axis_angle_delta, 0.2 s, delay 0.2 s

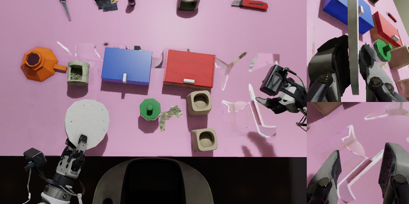R 395 -304 184, 29 54 -79, 88 -48 0, 45. L 255 218 126, 95 -30 -12, -12 -68 72, 7. Camera 229 3 925, 17 0 -98, 2 -100 0

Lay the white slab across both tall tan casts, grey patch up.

right position: 0.0 0.0 0.0; gripper: 4.5
left position: 2.8 -2.9 3.2; rotation: 0.81 -0.14 -0.57 17.4; gripper: 0.0
